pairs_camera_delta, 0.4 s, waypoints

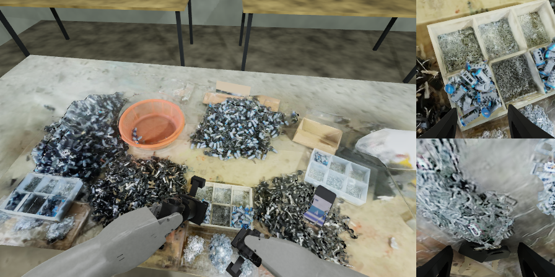R 150 398 747, 15 51 85, -75 -50 43, 64. L -33 242 729, 31 22 92, 90 25 -36, 50. Base. Camera 839, 0 -65 -76

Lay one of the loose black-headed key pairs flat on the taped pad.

R: position x=+1 y=+0 z=+1 rotation rx=-0.1 ry=+0.2 rz=-0.1 grip=-23 | L: position x=+0 y=+0 z=+0 grip=+1 | base forward=+0 left=+0 turn_left=+0.0
